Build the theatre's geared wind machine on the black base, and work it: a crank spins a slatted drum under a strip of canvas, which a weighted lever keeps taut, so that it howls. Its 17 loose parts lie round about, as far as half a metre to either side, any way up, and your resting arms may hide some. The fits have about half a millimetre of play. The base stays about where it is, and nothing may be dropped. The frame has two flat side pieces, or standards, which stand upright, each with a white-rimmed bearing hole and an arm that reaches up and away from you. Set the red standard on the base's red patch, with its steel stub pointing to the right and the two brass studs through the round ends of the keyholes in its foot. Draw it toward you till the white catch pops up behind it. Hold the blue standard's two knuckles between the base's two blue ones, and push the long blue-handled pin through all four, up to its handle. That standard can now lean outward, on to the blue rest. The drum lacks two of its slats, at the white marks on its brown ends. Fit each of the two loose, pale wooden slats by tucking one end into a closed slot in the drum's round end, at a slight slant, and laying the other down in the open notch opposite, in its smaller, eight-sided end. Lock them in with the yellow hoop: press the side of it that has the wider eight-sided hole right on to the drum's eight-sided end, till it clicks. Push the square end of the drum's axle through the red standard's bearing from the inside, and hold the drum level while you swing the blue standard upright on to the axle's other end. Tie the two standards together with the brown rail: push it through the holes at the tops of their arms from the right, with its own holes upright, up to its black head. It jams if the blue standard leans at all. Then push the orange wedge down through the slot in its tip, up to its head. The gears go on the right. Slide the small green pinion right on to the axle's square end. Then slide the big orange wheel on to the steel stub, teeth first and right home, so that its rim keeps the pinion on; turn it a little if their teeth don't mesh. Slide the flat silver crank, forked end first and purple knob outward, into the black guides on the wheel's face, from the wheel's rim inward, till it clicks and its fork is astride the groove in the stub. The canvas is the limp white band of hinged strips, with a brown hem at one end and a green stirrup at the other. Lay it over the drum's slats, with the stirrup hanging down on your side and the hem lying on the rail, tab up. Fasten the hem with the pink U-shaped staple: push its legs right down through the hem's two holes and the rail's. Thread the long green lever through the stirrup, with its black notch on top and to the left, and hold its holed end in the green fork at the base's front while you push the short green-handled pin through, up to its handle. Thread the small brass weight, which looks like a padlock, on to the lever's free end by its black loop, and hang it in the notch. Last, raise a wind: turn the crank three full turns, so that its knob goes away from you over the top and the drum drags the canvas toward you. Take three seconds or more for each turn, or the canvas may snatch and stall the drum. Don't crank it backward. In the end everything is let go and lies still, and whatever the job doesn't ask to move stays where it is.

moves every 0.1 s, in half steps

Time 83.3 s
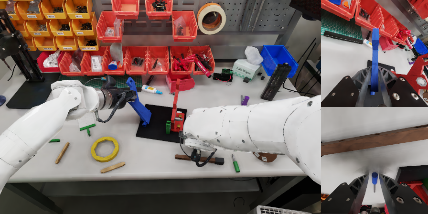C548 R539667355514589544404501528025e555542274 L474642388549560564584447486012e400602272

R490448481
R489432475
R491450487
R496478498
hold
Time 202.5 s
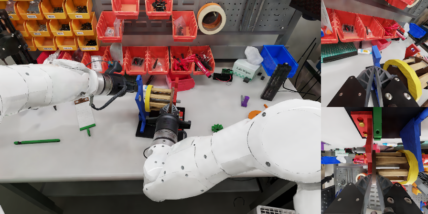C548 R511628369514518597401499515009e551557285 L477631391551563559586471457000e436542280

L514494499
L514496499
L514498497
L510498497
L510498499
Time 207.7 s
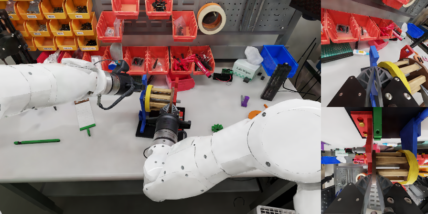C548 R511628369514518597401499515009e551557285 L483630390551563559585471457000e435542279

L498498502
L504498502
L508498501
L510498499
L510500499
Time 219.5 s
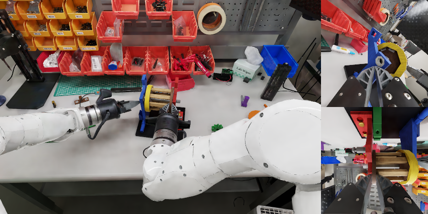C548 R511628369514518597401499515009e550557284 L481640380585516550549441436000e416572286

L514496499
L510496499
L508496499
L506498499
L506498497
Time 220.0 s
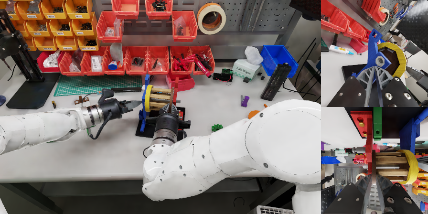C548 R511628369515518597401499515009e550557284 L483640380585516550549441436000e416572287

L504498498
L504498498
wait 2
R500500500500500500514
R500500500500500500510
R500502500500502500507
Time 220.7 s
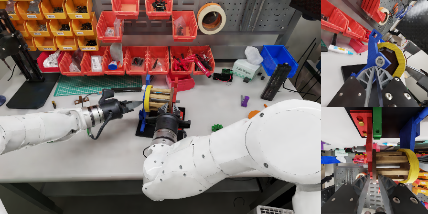C548 R511627370515518597401499515019e550557284 L483640380585516550549441436000e416571287

hold
R500506498
R502504500
R500500484
R499496470
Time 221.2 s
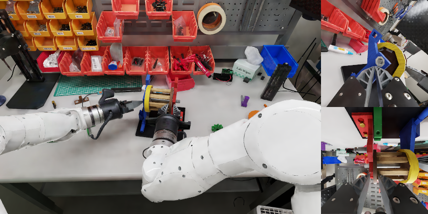C548 R511628368516518597401499516019e549556284 L483640380585516550549441436000e416571287

R496494476
R494494480
R496494478
R494494479
R496494482
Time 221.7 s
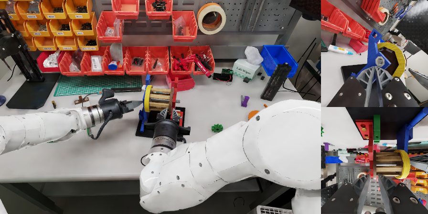C548 R510627362515518597401499516019e547554282 L483640380585516550549441436000e416571287

R496494484
R497496486
R497496486e484484485
R496496484e482482486
R497492492
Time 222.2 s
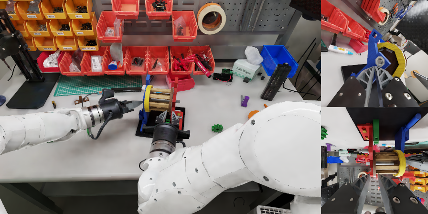C548 R509626359515518597401499516019e545551280 L483640380585516550549441435000e416571287

R500496498
hold
hold
hold
R514506495496496517516
R523514490489494531516
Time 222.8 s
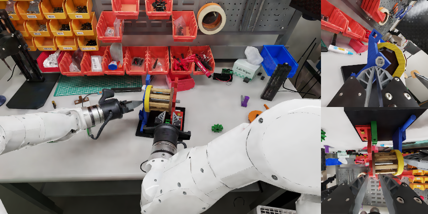C548 R510627358511521597401492513029e550552280 L483640380585516550549441435000e416571287

R537518486486496538508
R535518486486496540500
R539524486484498540500
R539524486484498538500
R539524486482498538500
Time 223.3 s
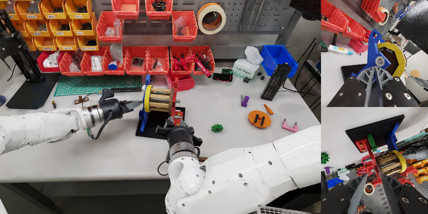C548 R516631354496535594408462510034e581560281 L483640380585516550549441435000e416571287

R539522486482500538500e640582470
R541520486480502538500e632590457
R541526484478502538500
R541522486480504538500
R541522486479504536500
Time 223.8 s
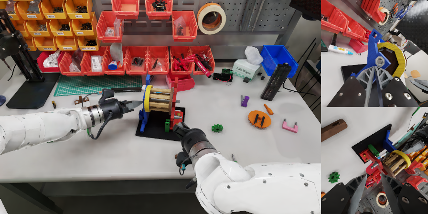C548 R523636350482547586425437518034e609577270 L483640380585516550549441435000e416571287

R539520486477504534500
R541520488475506535500
R539518488477506532500
R541518488477506532500
R539518488475508531500
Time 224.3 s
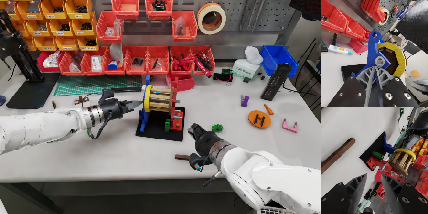C548 R530641345468558575446424536034e622587253 L483640380585516550549441435000e416571287

R543516492473510531500
R539514490475508529500
R541516492475508527500
R539518490473508527500
R539516492471510527500
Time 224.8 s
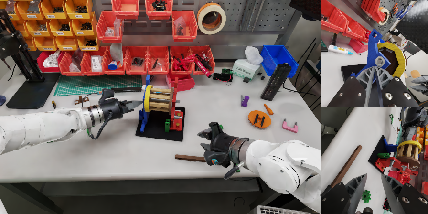C548 R538645341455565561468425558034e627589241 L483640380585516550549441435000e416571287

R539516490470510525500
R537516490470510523500
R537518490470510521500
R537518490468510521500
R537518488468510519500
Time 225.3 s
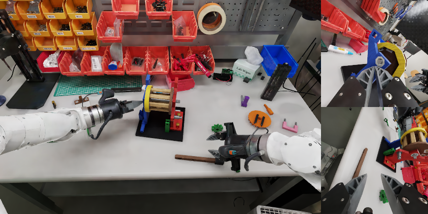C548 R545649337445570545488440579034e628590237 L483640380585516550549441435000e416571287

R537518490468510517500
R535518488466510517500
R531518489466510517500
R529518489465510515500
R531520487465510514500
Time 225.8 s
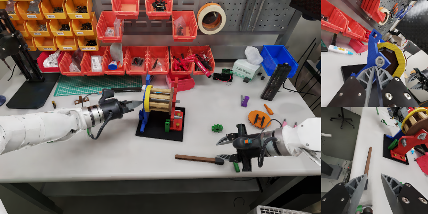C548 R553653334437572527503467594034e627590240 L483640380585516550549441435000e416571287

R520514494479506508500
R518514494480506506500
R517516488477506506500
R519518490477506506500
R512512495486502503500
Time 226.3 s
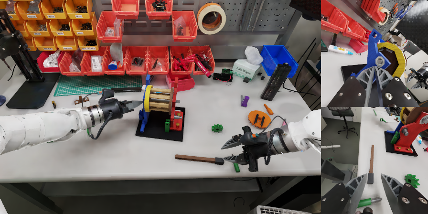C548 R557655332433572517509485598034e626591243 L483640380585516550549441435000e416571287

R510510497490502501500
R509510493486504503500
R511512493484504504500
R513514493482504504500
R511512493484504504500
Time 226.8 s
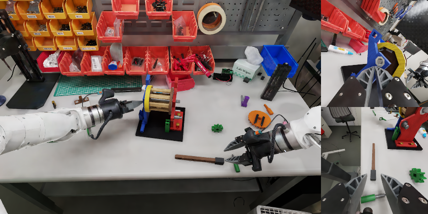C548 R560657330431572510512497599034e625591246 L483640380585516550549441435000e416571287

R508510495490502503500
R504506498
R502506498
R500504498
R500504498
R500504498
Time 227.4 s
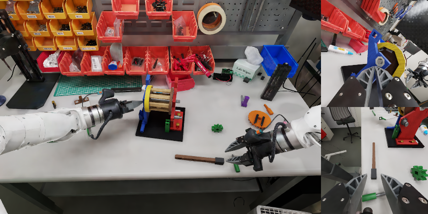C548 R561658330431571508512500599034e625591247 L483640380585516550549441435000e416571287

R500504498
hold
hold
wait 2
R488516501
R476534502
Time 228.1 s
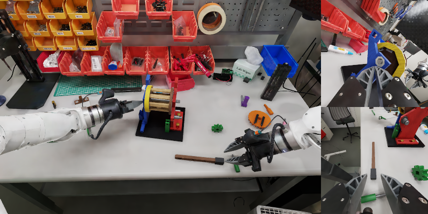C548 R559660331431571509513500599034e625591248 L483640380585516550549441435000e416571287

R470540499
R474534499
R478526498
R480522500
R488512499500500500467
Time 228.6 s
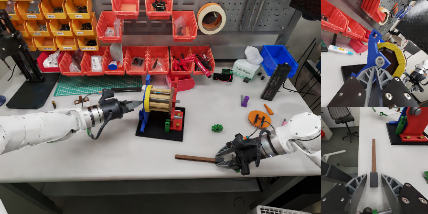C548 R554667331431571508512500599027e624593250 L483640380585516550549441435000e416571287

R494504499500500500467
R500500500500500500481
R502500500500500498483
R502500500500500498483
R500500500500500500483
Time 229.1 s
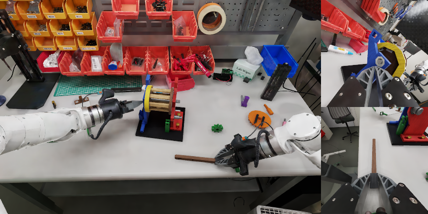C548 R553667331431572508512500599018e624593250 L483640380585516550549441435000e416571287

R504486500
R506474499
R518458502
R526448501
R520464504
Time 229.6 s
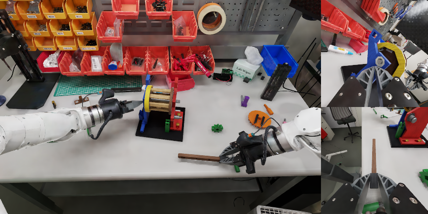C548 R556661330431572507512501599018e624592249 L483640380585516550549441435000e416571287

R511484507
R502494504
R502494504
R502496502
R502496502
R500496502
R500496502
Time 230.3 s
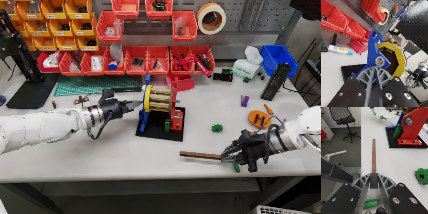C548 R557659330431572508512500599018e625591248 L483640380585516550549441435000e416571287

hold
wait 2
R499472510516498502490
R500444520533496507490
R503432526539496508490
R507434525539496506490
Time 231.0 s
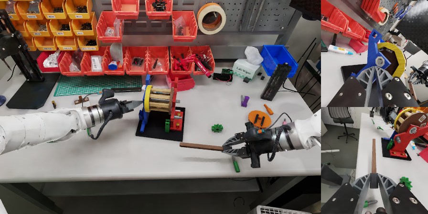C548 R557649334427565521510479597018e627591241 L483640380585516550549441435000e416571287

R504434524541496504490
R504432524541498504490
R502432522539498504490
R502434524538500502490
R503444532540500500490
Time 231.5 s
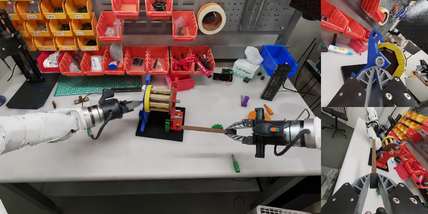C548 R557631341425551541509446584018e629591233 L483640380585516550549441435000e416571287

R504452536540500500490
R503472548538502498490
R502490556538502496490
R498504562538502496490
R498510564536502496490
